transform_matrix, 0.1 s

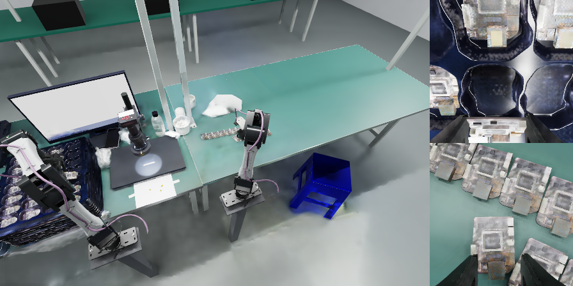R 351 -469 47, 54 18 -82, 31 -95 0, 28. L 302 431 213, 0 -13 -99, 100 2 -1, 36. Camera -377 -16 1021, 58 -23 -78, -37 -93 0
right matrix: 0.782 0.312 0.540 0.351 0.256 -0.950 0.178 -0.469 0.568 -0.001 -0.823 0.047; gripper: 0.028
left matrix: -0.021 1.000 -0.002 0.302 0.992 0.020 -0.127 0.431 -0.127 -0.005 -0.992 0.213; gripper: 0.036

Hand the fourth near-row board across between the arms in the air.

right matrix: 0.788 0.310 0.531 0.348 0.250 -0.951 0.183 -0.468 0.562 -0.011 -0.827 0.045; gripper: 0.029
left matrix: -0.021 1.000 -0.010 0.300 0.991 0.020 -0.129 0.431 -0.129 -0.012 -0.992 0.213; gripper: 0.031
